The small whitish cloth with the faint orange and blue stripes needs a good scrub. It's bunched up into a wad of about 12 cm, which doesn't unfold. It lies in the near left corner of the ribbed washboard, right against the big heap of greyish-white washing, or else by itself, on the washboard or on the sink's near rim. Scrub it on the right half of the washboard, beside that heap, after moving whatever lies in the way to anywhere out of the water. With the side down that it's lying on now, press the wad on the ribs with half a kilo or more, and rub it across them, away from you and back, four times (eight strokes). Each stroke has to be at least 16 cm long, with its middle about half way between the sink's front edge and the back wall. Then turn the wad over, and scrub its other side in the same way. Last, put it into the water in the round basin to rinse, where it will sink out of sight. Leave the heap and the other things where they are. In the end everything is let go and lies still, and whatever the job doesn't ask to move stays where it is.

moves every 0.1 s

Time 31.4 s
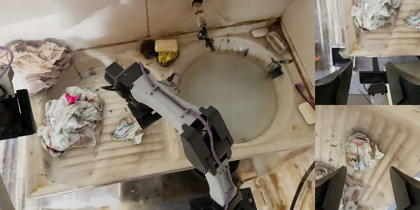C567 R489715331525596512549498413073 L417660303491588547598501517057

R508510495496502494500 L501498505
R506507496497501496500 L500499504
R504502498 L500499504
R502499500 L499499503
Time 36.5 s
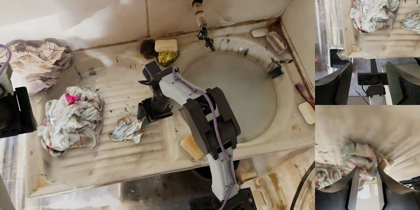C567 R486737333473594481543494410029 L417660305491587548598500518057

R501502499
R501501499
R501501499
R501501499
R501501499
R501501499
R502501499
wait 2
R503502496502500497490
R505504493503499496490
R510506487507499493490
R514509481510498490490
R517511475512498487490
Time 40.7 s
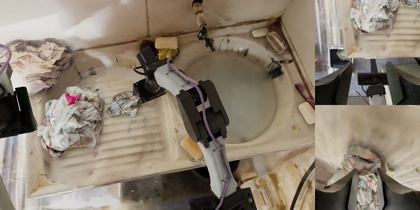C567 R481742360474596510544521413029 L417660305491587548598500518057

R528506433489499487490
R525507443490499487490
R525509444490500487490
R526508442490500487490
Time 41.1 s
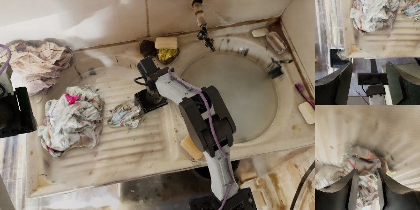C567 R484740347476597506545516412029 L417660305491587548598500518057

R528504435490500487490
R526505444491499487490
R527505445491500488490
R528506443491500488490
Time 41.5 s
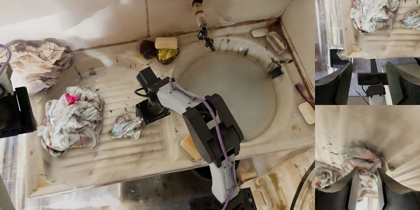C567 R485739335478598503546513412029 L417660305491587548598500518057

R530503436491500488490
R527504446492500488490
R522509476495501488490
R518514503498502489490
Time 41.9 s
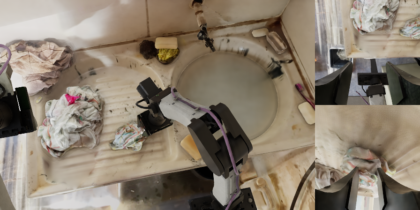C567 R487738326480598500546510412029 L417660305491587548598500518057

R516517520501503489490
R516516518502502489490
R515519527503502490490
R514520534504502490490
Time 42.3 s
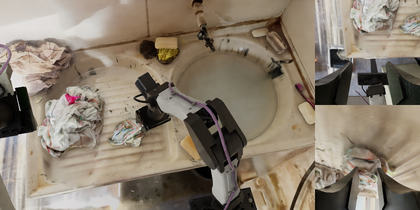C567 R485739331480598500546510412029 L417660305491587548598500518057

R512522545505502491490
R515521534504502491490
R516522533504502490490
R515524535503501490490
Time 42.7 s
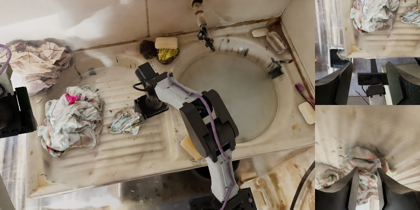C567 R483740343478598503545513412028 L417660305491587548598500518057

R512526544504501491490
R515525533503501490490
R517525530502501490490
R516527531502501490490
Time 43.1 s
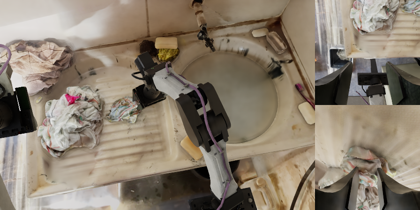C567 R481741353476597507545517412028 L417660305491587548598500518057

R513529540502501490490
R516528529501502490490
R517530528501502489490
R517531528500501489490
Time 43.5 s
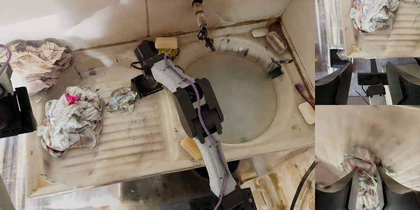C567 R479743366475596510544521413028 L417660305491587548598500518057

R514533537500501489490
R517532527500502489490
R522526495496501489490
R525519467492500489490
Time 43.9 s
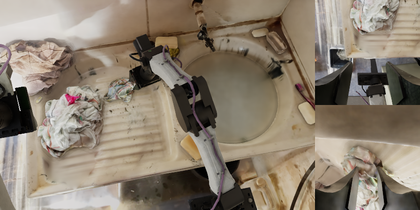C567 R477744376473595514544525414028 L417660305491587548598500518057

R525513452490499490490
R524512456490499489490
R525511450489499489490
R525511444489498488490
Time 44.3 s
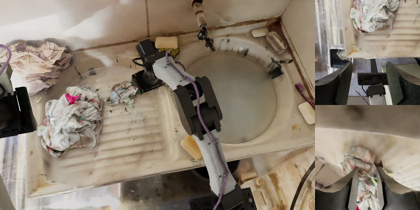C567 R480743369473596513543524413028 L417660305491587548598500518057

R526507434489498488490
R522508442489498488490
R522510443489499488490
R523509442490500488490
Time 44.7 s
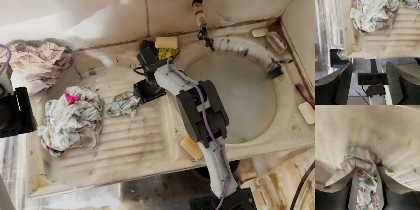C567 R482742358475596509545520413028 L417660305491587548598500518057

R526505434490500488490
R523506444490499488490
R523507446490499488490
R525507445490500488490
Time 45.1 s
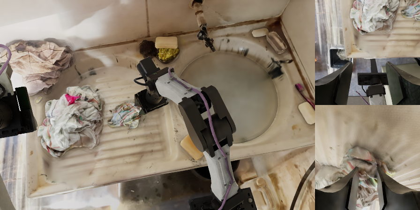C567 R483741348477597506546516412028 L417660305491587548598500518057

R528504437490500488490
R526504443491500488490
R524505450491500488490
R524507456492500488490
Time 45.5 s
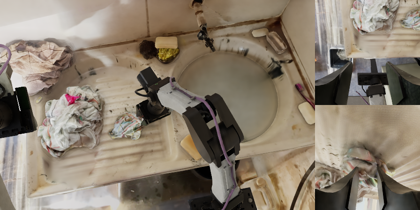C567 R486739336479598503546513412028 L417660305491587548598500518057

R524506456492500489490
R524505458492500489490
R523505462493500489490
R523507464493500489490
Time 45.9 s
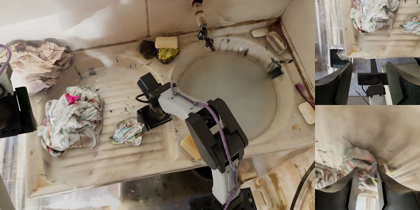C567 R487739330479598501546511412028 L417660305491587548598500518057

R522507465493500489490
R522506466493500489490
R522506467493499489490
R523506466493499489490
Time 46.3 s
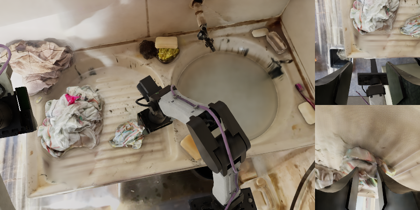C567 R487739327480598501545510411028 L417660305491587548598500518057

R523506469493499489490
R522507471494499489490
R522507474494499490490
R522507475494499490490
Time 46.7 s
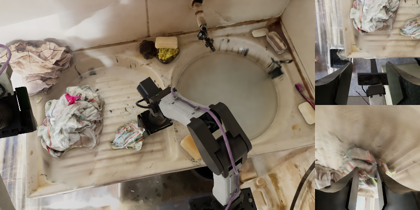C567 R487738326480598500546510411028 L417660305491587548598500518057

R521507475494499490490
R521507476494499489490
R521507476494499489490
R521507476494499490490
R521507476494499490490
R521507476494499490490
R519512490496500490490
R516516504499501489490
R514521518502502490490
